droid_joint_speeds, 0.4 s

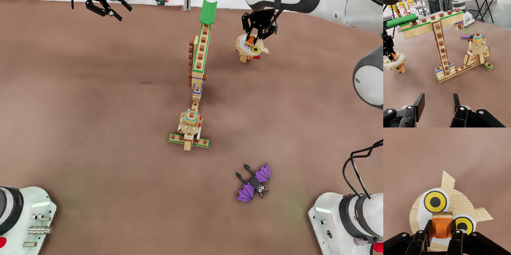R joints 36 42 -20 -82 17 121 45, 669 -260 128, -1 1 -100, -52 -85 -1, 31. L joints 19 47 -43 -76 -27 98 120, 615 222 277, -40 -75 -52, -82 55 -16, 46. Camera 5 1 790, 37 -2 -93, 2 -100 3

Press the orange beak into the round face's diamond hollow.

[0.00, 0.02, 0.01, 0.00, 0.00, 0.02, 0.00, 1.00, 0.00, 0.00, 0.00, 0.00, 0.00, 0.00, 0.00, 0.49]
